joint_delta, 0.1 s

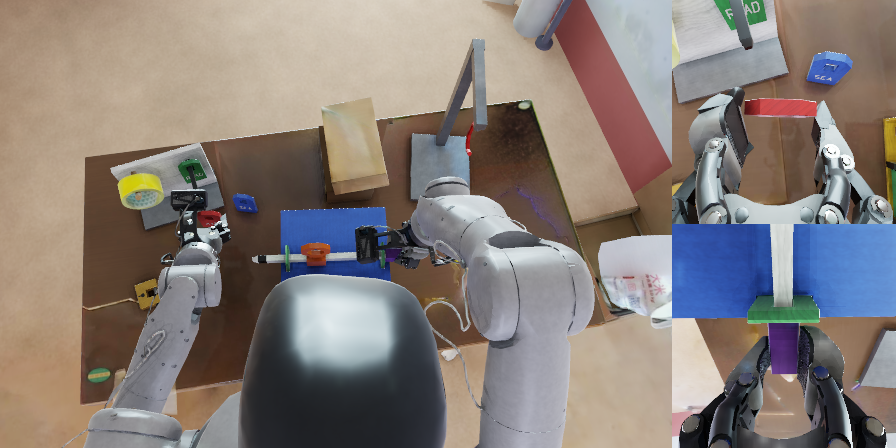R joints 49 -98 -84 -93 3 -36 -10, 418 -114 173, -3 23 -97, 99 14 0, 24. L joints 88 -69 -82 -116 76 24 -55, 465 304 140, 76 15 -63, 17 -99 -3, 54. Camera 74 -3 1224, 35 2 -93, 10 -99 1

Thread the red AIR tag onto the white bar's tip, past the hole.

R500500500500500500500476 L560537483474463428566460
